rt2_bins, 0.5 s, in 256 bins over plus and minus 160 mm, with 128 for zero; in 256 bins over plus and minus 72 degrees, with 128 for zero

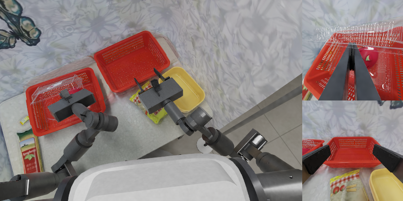R 491 -13 193, 88 39 -27, 41 -91 0, 94. L 451 373 164, 59 58 -56, 53 -80 -28, 0. Camera 67 10 997, 35 -4 -93, -11 -99 0

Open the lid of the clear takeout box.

0 128 128 128 128 128 128 1 161 136 164 129 129 130 255
